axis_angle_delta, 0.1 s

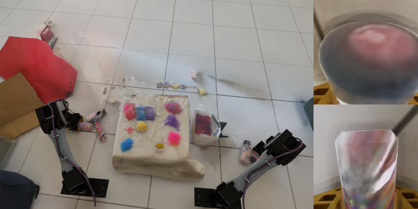R 298 -653 -213, 9 -11 -99, -77 -64 0, 41. L 387 518 -213, -1 -25 -97, 100 -5 0, 47. Camera -87 -27 971, 50 3 -87, 8 -100 1

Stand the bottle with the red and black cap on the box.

right position: -1.0 1.4 0.9; rotation: 0.80 0.50 0.33 3.1; gripper: 3.6
left position: -0.2 -0.7 0.3; rotation: -0.02 0.49 -0.87 1.0; gripper: 4.2
